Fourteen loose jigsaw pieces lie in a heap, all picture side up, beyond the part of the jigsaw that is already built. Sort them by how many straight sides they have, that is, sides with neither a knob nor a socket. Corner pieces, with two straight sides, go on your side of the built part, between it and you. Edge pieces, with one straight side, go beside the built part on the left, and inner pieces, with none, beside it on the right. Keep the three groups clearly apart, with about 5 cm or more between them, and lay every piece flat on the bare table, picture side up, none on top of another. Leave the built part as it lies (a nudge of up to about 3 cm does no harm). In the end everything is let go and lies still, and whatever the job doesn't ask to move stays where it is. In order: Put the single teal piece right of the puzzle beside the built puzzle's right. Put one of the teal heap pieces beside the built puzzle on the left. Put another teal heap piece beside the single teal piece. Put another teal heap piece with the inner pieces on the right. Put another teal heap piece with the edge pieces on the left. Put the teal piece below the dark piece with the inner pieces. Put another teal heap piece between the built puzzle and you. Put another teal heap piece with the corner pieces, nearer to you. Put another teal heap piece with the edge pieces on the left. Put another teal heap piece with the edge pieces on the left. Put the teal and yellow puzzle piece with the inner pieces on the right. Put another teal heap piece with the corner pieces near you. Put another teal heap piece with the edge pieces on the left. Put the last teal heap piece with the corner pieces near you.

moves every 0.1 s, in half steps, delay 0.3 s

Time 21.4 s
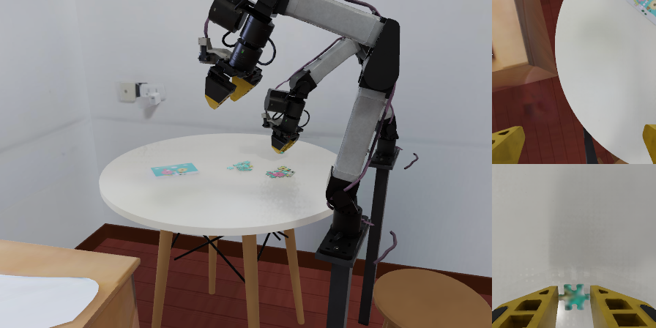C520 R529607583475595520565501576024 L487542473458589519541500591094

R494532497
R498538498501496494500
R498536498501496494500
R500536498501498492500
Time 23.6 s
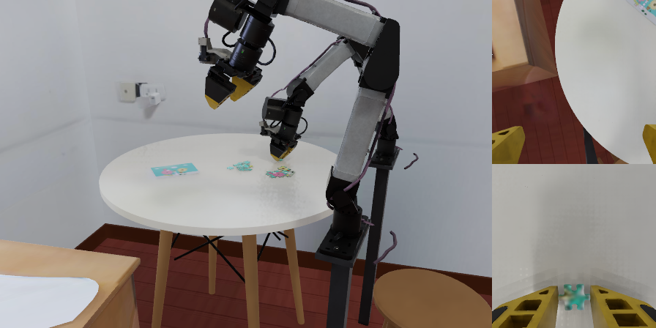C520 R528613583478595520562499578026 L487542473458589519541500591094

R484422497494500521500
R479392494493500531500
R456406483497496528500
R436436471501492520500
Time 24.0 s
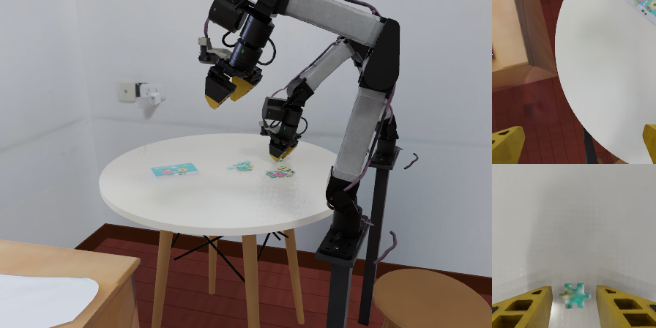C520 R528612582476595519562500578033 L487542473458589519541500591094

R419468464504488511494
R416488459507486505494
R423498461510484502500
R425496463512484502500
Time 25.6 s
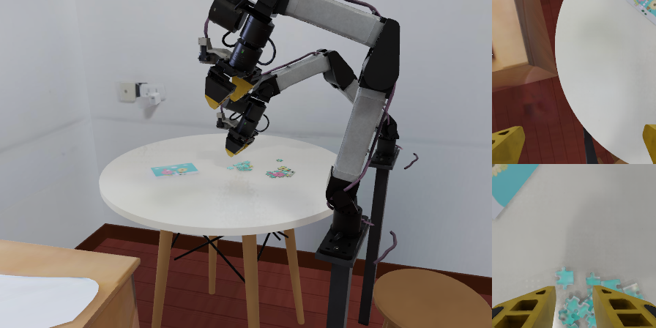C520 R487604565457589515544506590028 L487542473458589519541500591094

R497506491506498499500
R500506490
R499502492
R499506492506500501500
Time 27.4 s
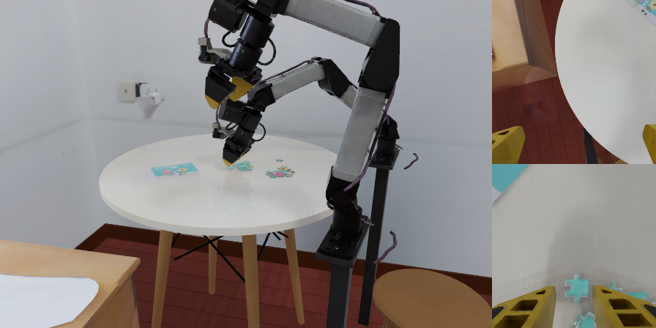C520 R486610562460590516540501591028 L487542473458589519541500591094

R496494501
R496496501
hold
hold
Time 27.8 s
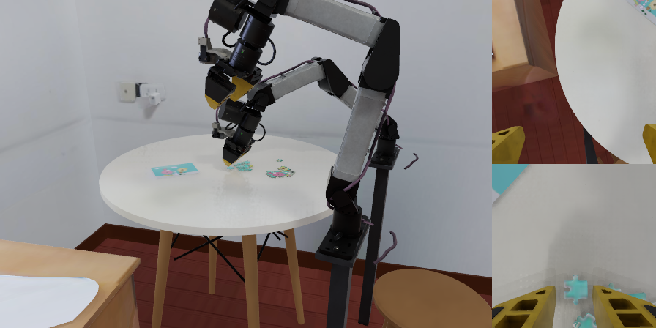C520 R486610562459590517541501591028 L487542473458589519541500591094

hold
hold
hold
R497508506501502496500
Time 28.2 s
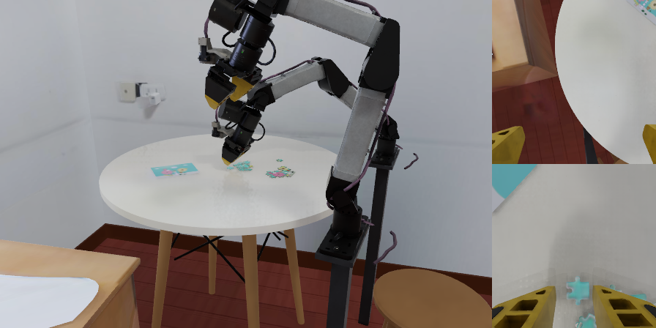C520 R485609562459590517541502591028 L487542473458589519541500591094

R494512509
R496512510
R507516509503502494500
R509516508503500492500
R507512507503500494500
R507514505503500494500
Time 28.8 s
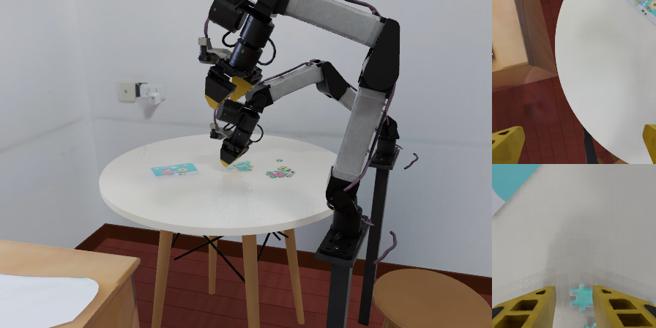C520 R484611562459590517541501591028 L487542473458589519541500591094

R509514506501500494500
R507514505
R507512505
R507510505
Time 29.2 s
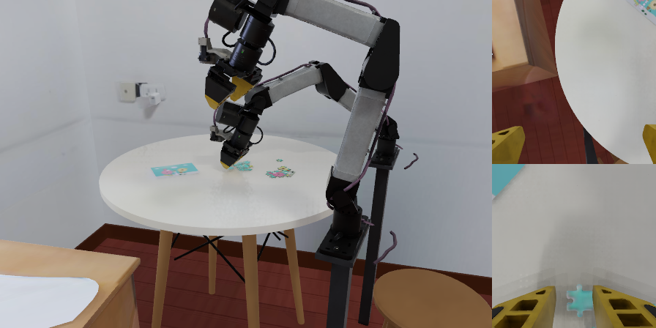C520 R484613562461590518541500591028 L487542473458589519541500591094

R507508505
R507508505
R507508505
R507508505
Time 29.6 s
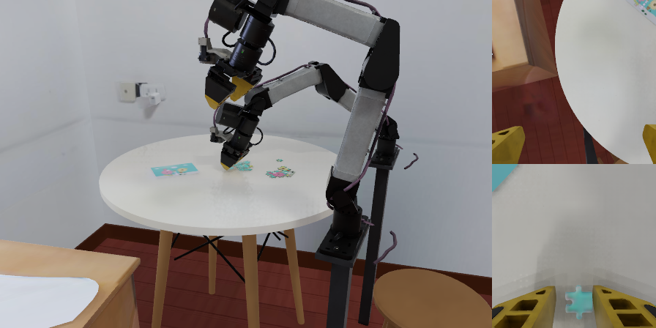C520 R484613562461590518541500591028 L487542473458589519541500591094

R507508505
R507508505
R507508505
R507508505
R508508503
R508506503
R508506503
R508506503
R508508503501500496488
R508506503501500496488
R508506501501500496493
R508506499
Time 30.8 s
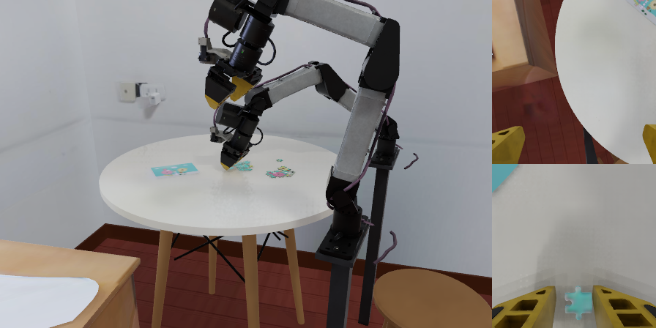C520 R484613563461590518541500591025 L487542473458589519541500591094

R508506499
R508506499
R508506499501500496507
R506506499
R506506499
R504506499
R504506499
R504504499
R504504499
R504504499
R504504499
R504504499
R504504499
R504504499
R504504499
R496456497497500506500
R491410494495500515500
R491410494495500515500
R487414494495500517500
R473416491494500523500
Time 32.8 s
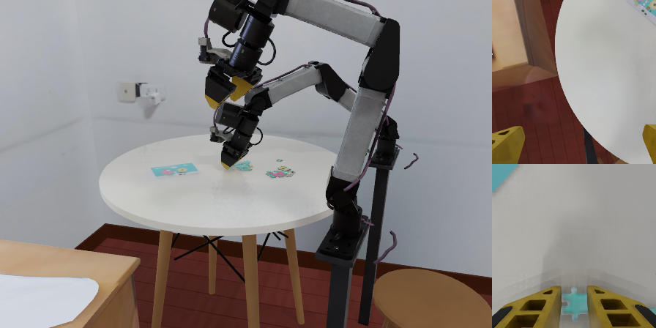C520 R484613563461590518541500591019 L487542473458589519541500591094

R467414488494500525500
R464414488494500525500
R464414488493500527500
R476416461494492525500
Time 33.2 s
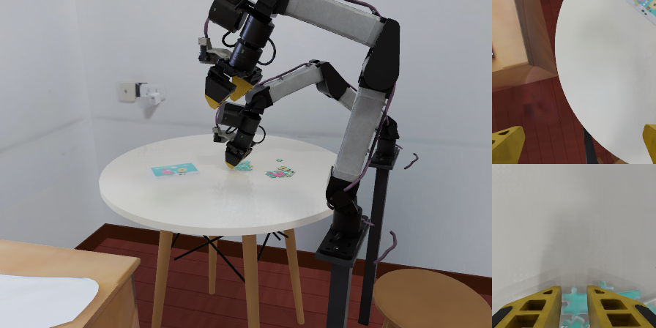C520 R488613564466592519541496591019 L487542473458589519541500591094

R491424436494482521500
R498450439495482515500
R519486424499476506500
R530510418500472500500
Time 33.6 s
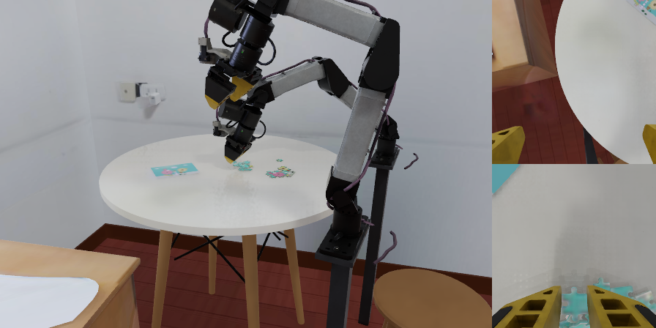C520 R486606563460590518541500591019 L487542473458589519541500591094

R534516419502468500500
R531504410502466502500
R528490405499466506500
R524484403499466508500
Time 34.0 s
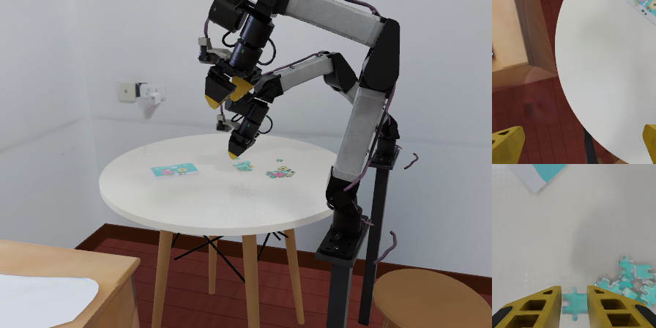C520 R490603553457589513531502595019 L487542473458589519541500591094

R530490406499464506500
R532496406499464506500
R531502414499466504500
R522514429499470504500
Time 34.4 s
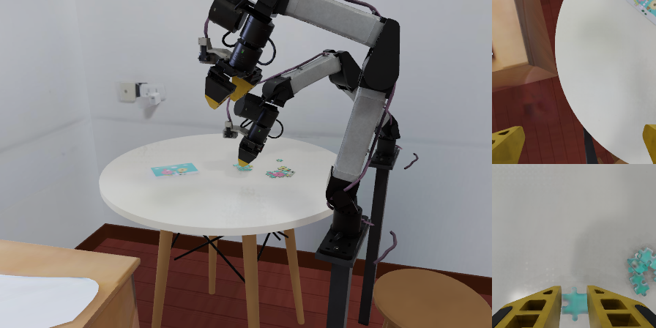C520 R497603540456590506516501599019 L487542473458589519541500591094

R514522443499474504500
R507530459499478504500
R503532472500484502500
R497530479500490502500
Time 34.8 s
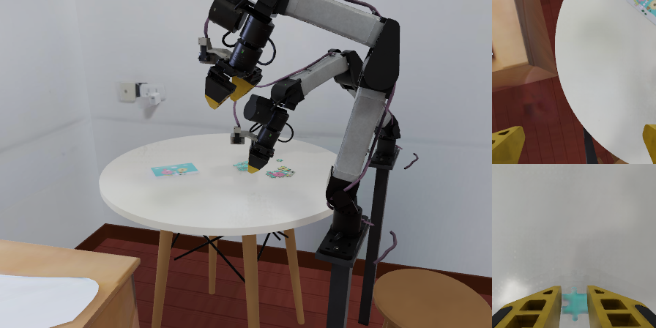C520 R503605527457590499499501600019 L487542473458589519541500591094

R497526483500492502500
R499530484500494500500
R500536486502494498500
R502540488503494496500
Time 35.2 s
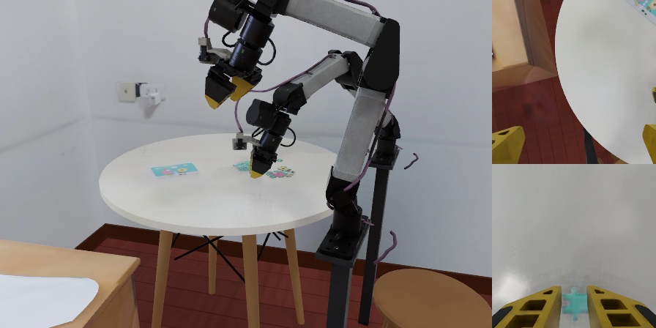C520 R504606526457590497496501600019 L487542473458589519541500591094

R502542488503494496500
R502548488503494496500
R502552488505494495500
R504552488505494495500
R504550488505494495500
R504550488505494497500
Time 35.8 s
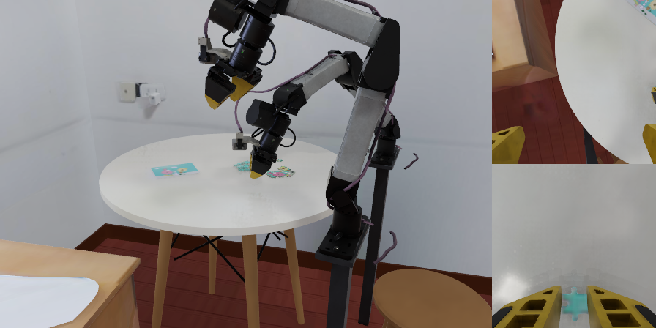C520 R504607526456590497495501600019 L487542473458589519541500591094

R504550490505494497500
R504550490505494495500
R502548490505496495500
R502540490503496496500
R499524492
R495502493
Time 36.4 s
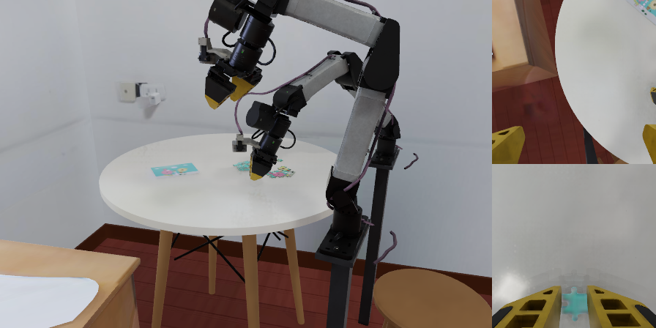C520 R504609525457590497494500600019 L487542473458589519541500591094

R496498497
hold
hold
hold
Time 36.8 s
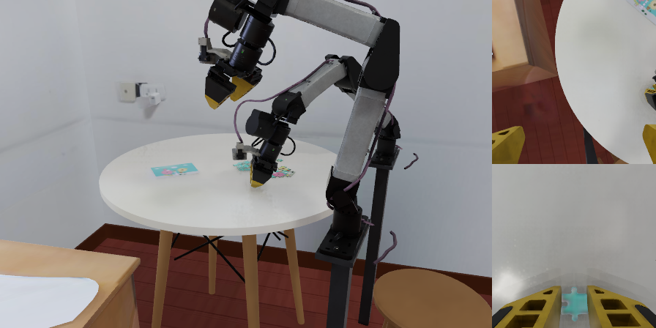C520 R504613524458591498493499600019 L487542473458589519541500591094

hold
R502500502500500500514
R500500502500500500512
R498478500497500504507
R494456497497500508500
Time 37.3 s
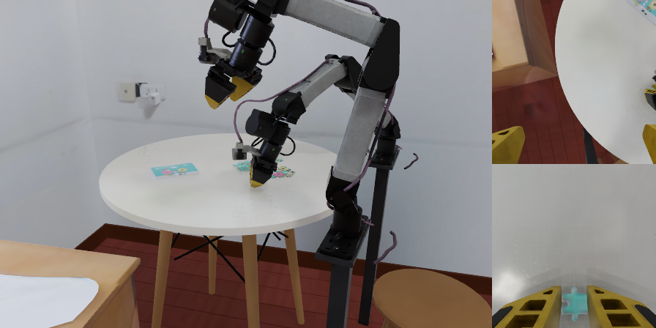C520 R504613524458591497492500600021 L487542473458589519541500591094

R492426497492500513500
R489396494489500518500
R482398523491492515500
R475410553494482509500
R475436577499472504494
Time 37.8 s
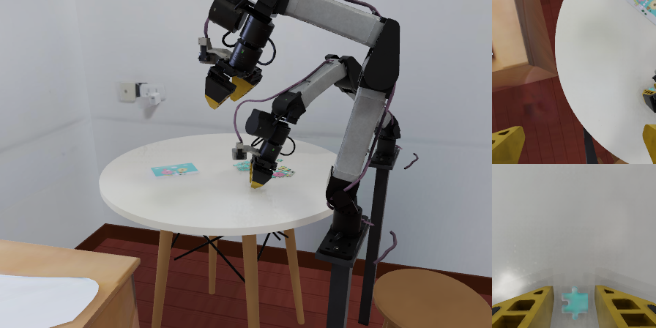C520 R504612524458591497492500600031 L487542473458589519541500591094

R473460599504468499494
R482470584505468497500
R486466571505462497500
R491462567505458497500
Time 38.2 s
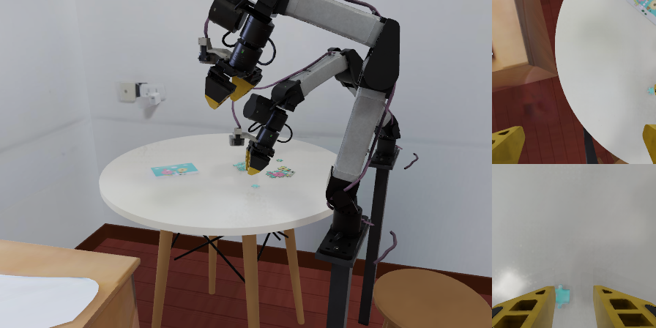C520 R501605530456589492484502599027 L487542473458589519541500591094

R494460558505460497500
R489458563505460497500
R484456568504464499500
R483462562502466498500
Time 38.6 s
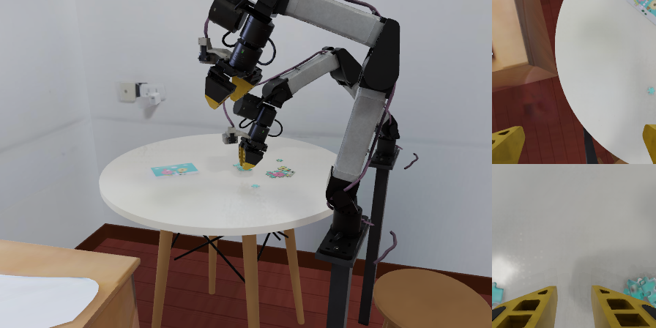C520 R498607544462592489470499595026 L487542473458589519541500591094

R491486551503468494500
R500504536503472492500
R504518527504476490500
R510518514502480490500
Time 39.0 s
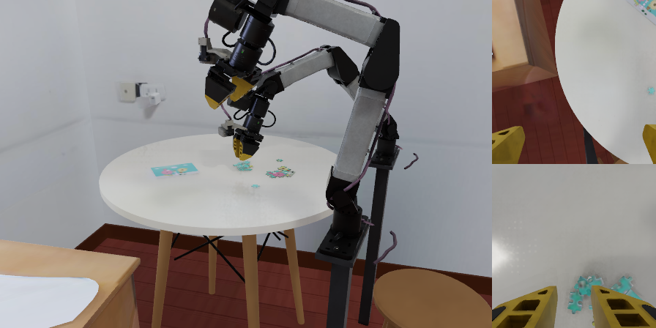C520 R494602556464592486457497590026 L487542473458589519541500591094

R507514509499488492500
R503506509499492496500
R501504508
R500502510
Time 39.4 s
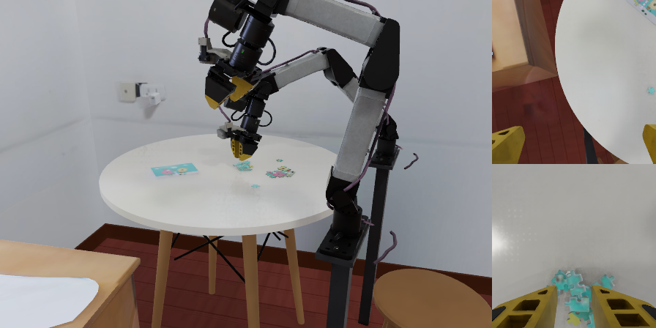C520 R494606560469594484447497585026 L487542473458589519541500591094

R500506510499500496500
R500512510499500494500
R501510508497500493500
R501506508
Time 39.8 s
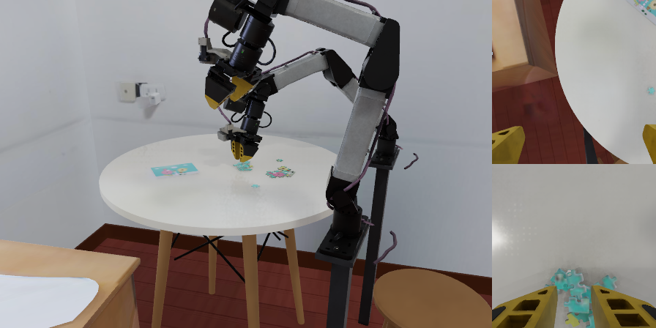C520 R494607561471594484445497583026 L487542473458589519541500591094

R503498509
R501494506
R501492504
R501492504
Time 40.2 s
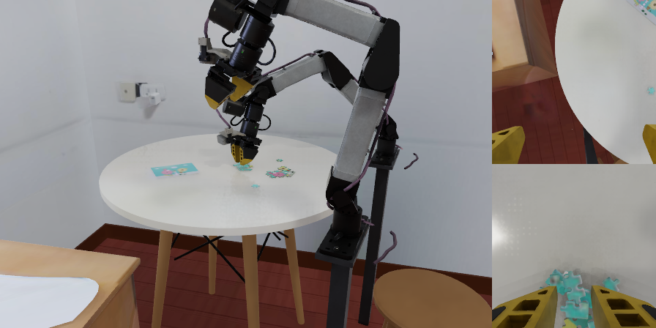C520 R494610561473595484445498583026 L487542473458589519541500591094

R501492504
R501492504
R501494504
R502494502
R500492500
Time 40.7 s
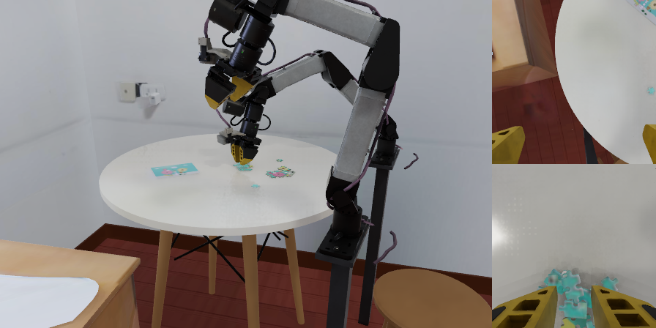C520 R494610562473595484445499583026 L487542473458589519541500591094

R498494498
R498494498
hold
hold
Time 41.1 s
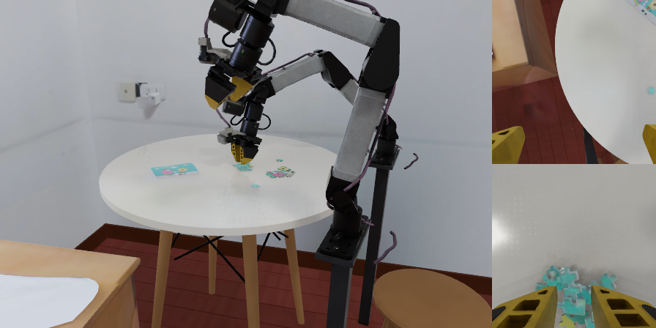C520 R494609562474595483445500584026 L487542473458589519541500591094

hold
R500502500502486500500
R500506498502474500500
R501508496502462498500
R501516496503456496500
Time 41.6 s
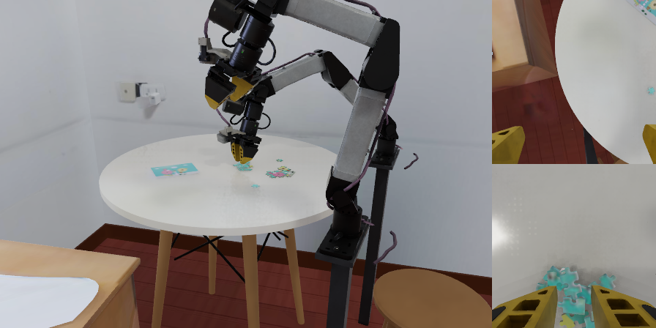C520 R494609562474595483445500583026 L487542473458589519541500591094

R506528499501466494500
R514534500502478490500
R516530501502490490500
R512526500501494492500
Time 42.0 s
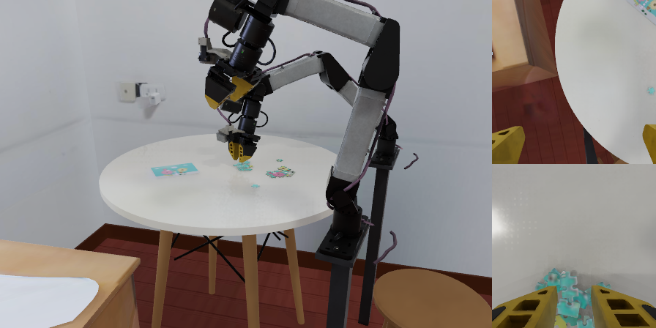C520 R493608561475595479430498572026 L487542473458589519541500591094

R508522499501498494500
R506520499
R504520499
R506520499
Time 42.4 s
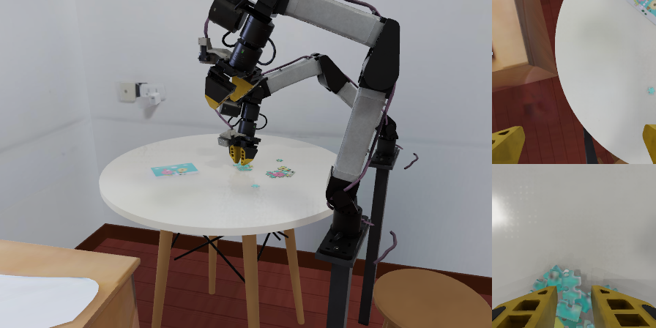C520 R494610562479595478427500569026 L487542473458589519541500591094

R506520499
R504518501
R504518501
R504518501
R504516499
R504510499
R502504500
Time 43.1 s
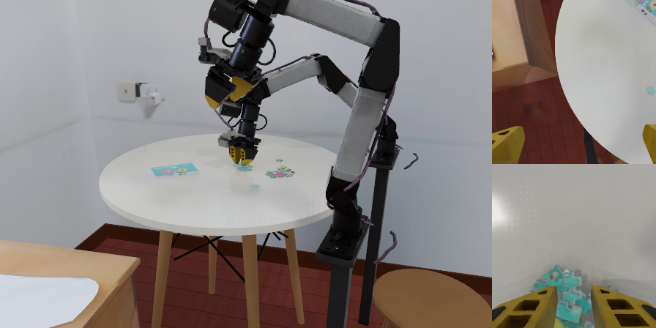C520 R494611562480596478427500569026 L487542473458589519541500591094

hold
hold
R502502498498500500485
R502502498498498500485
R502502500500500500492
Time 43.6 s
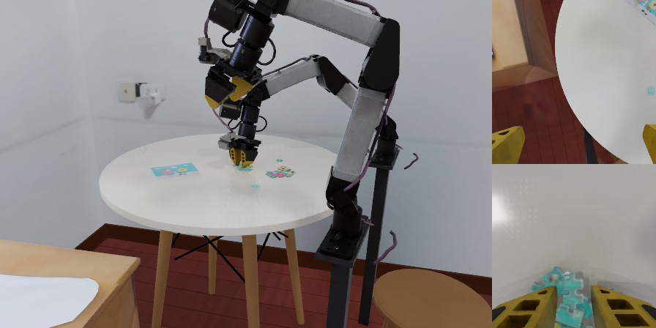C520 R495613562481596479427501569026 L487542473458589519541500591094

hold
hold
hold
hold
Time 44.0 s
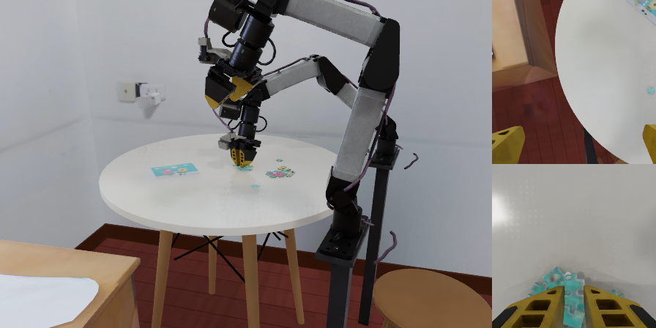C520 R495613561481596478427501569014 L487542473458589519541500591094

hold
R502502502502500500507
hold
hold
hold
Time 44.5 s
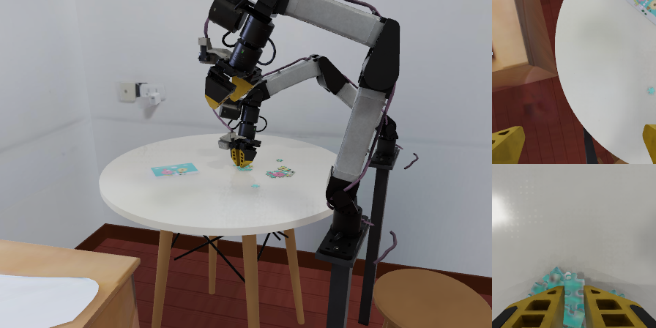C520 R495613561480595478427501569014 L487542473458589519541500591094

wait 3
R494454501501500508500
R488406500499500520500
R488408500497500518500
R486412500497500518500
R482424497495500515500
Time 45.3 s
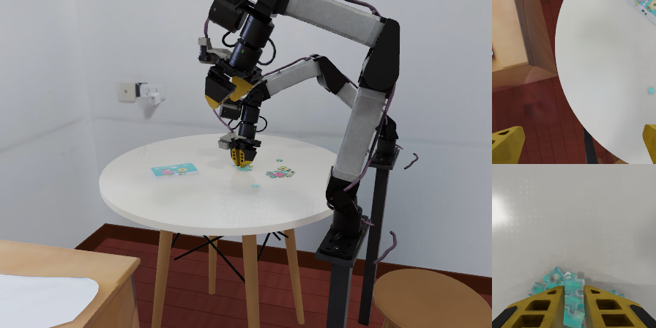C520 R495612562480596478427501569014 L487542473458589519541500591094

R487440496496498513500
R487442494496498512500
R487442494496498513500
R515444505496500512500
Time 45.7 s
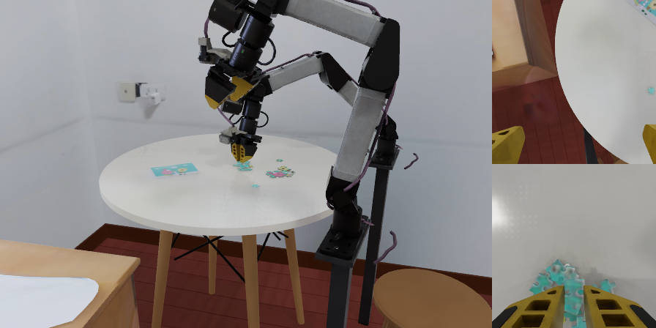C520 R495608562478595478427499569014 L487542473458589519541500591094

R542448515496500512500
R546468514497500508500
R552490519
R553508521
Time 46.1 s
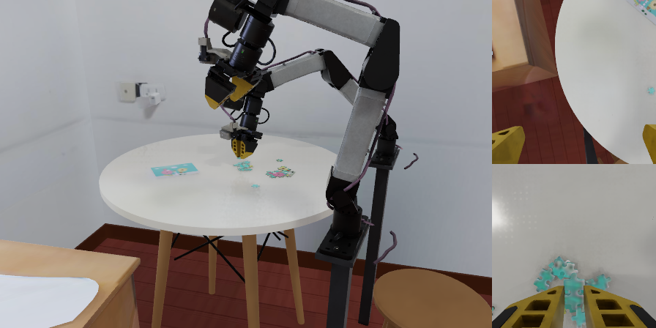C520 R496604562475594478427497568014 L487542473458589519541500591094

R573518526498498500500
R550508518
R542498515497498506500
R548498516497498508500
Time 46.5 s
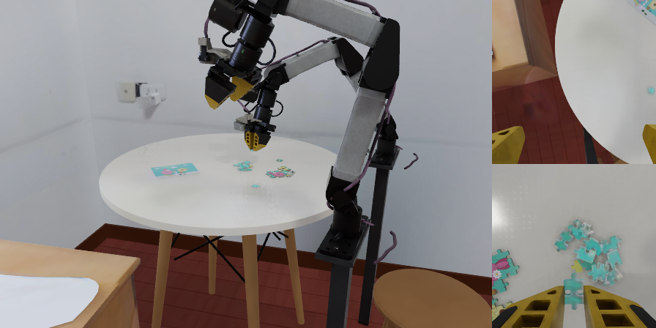C520 R510601567476595479428497569014 L487542473458589519541500591094

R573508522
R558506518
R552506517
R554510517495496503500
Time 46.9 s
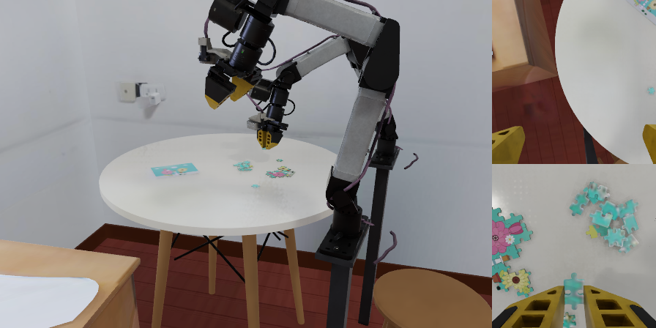C520 R518600571474594479427496569014 L487542473458589519541500591094

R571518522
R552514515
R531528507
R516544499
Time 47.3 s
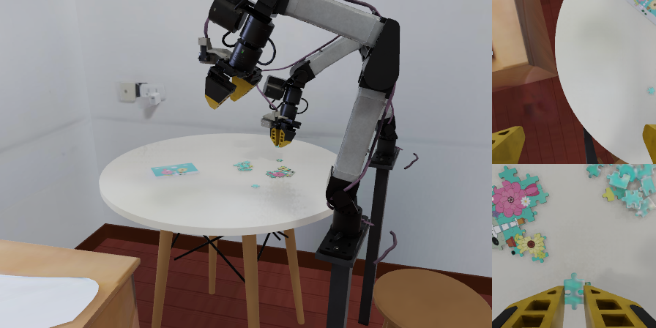C520 R529599575474594479427495569014 L487542473458589519541500591094

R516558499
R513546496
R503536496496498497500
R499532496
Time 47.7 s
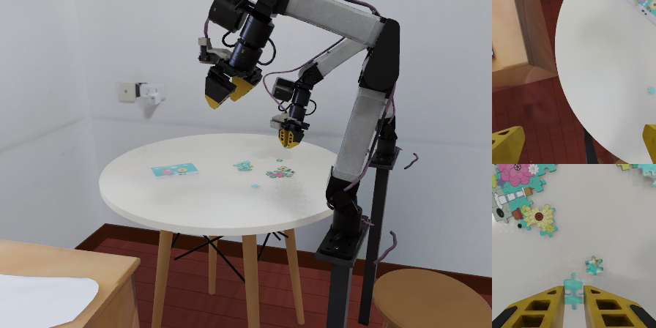C520 R536602578474594479427495568014 L487542473458589519541500591094

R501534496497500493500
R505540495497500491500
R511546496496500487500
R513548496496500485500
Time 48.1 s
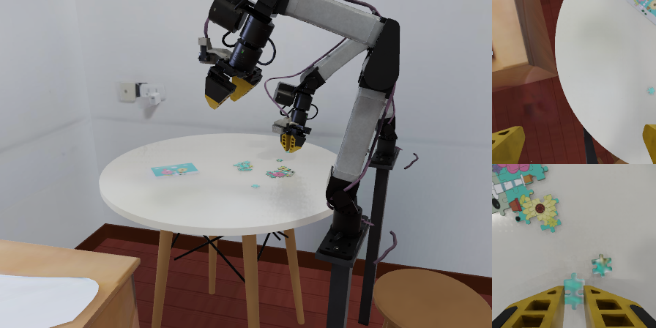C520 R536605578473594479427494568014 L487542473458589519541500591094

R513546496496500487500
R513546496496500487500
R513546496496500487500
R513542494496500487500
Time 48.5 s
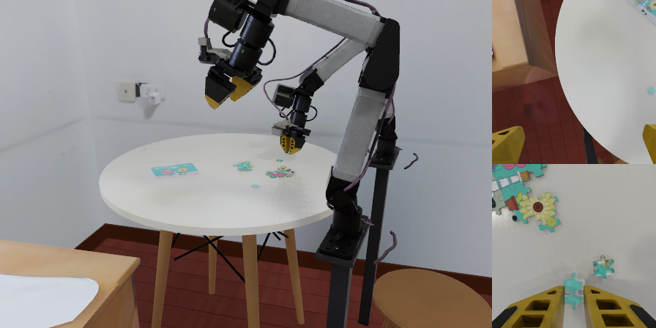C520 R537607578475595479427496568014 L487542473458589519541500591094

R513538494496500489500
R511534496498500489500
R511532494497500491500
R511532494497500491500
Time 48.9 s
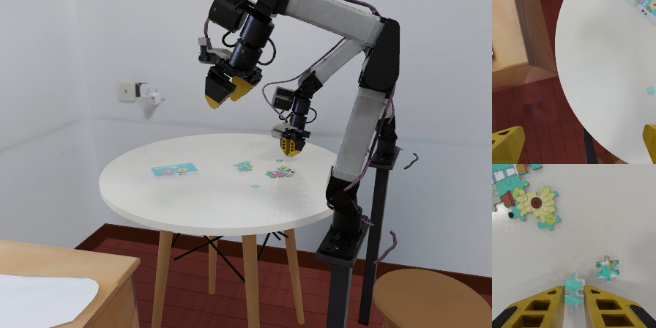C520 R537609578477595479427497568014 L487542473458589519541500591094

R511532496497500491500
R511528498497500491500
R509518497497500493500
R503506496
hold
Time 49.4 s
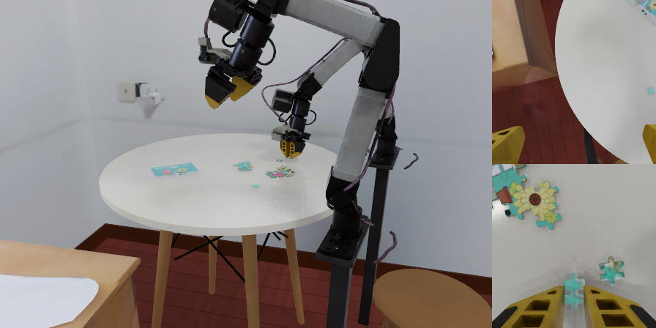C520 R538612578480596479427499568014 L487542473458589519541500591094

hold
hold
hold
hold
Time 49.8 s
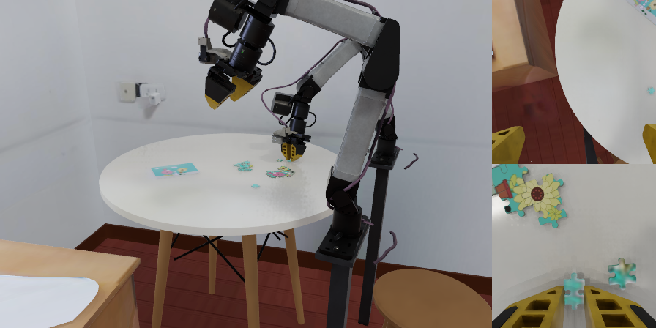C520 R538613577481596478426501568014 L487542473458589519541500591094

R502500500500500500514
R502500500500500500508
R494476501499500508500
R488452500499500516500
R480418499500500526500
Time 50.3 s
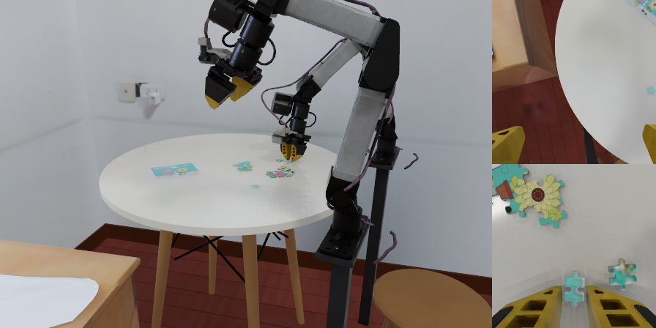C520 R538613577481596478426501568022 L487542473458589519541500591094

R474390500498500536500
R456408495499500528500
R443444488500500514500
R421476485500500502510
